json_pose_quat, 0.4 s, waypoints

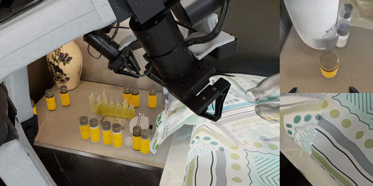R 276 -185 315, 51 2 -86, 3 -100 0, 98. L 403 251 135, 64 -35 -68, -50 -87 -2, 37. Camera -34 -539 615, 42 74 -53, 87 -49 0
{"right": {"position": [0.276, -0.185, 0.315], "rotation": [0.006, -0.964, -0.014, -0.267], "gripper": 0.098}, "left": {"position": [0.403, 0.251, 0.135], "rotation": [0.094, 0.886, -0.239, 0.387], "gripper": 0.037}}

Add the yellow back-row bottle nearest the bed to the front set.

{"right": {"rotation": [0.006, -0.963, -0.015, -0.267]}, "left": {"position": [0.443, 0.222, 0.073], "rotation": [0.109, 0.884, -0.238, 0.388], "gripper": 0.038}}
